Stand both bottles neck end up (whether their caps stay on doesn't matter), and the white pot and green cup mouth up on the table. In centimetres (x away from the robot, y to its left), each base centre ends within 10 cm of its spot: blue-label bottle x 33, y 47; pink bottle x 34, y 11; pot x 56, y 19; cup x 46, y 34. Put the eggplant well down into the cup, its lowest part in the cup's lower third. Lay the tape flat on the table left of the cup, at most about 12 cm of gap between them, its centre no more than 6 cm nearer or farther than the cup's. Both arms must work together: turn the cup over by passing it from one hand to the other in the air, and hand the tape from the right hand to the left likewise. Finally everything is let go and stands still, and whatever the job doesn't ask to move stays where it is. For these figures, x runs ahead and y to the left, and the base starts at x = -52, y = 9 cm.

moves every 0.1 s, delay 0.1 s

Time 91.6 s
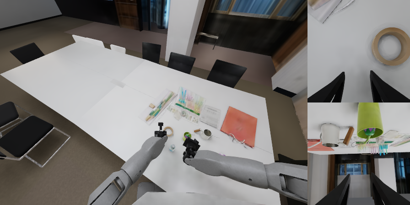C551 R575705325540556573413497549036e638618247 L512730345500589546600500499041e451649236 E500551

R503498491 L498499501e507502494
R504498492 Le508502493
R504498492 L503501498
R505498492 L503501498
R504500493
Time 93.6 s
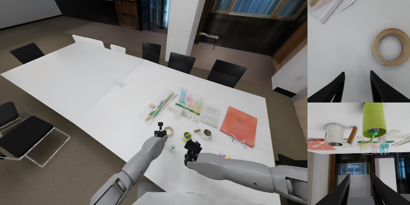C551 R576703322540555573413498549036e640617245 L512730346500589546600500499041e453649235 E500551

hold
hold
hold
hold
hold
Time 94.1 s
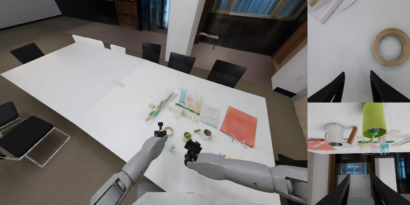C551 R576703322540555573413498549036e640617245 L512730346500589546600500499041e453649235 E500551

done
